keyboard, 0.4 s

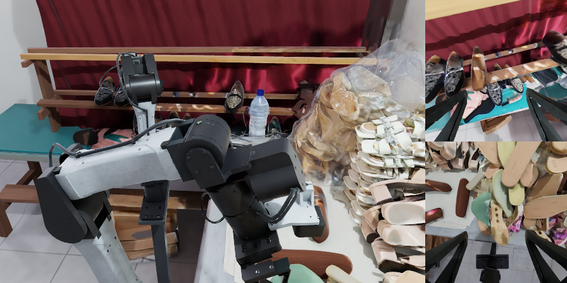R 99 458 386, 45 89 4, 3 3 -100, 98. L -255 561 1342, 18 48 86, 96 10 -26, 97. Camera 763, 0 52 85, 100 0 0

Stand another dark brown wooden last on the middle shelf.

L> d45 r14 s6 k2 e7 j3
